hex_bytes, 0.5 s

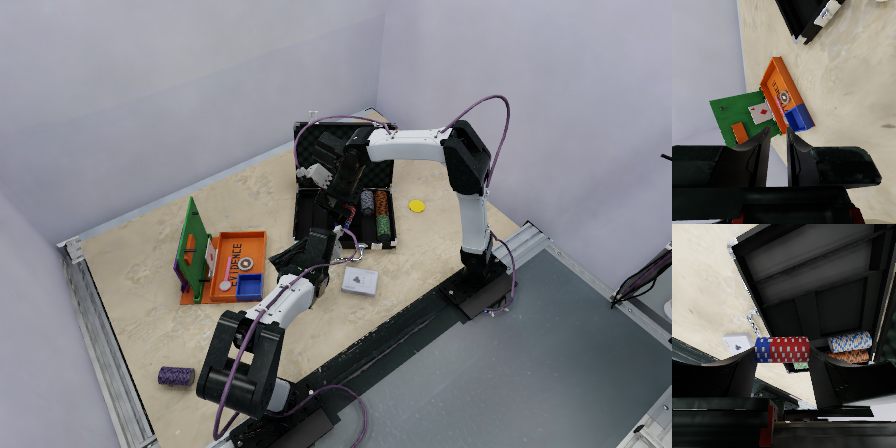R 31 876 721, -28 96 -3, 31 12 94, 72. L -134 850 549, -37 59 72, 47 79 -40, 22. Camera 980, 1 78 62, 100 -1 0

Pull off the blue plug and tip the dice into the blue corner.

90555780D98871FC225859AF88F68C9B5897BFABEE
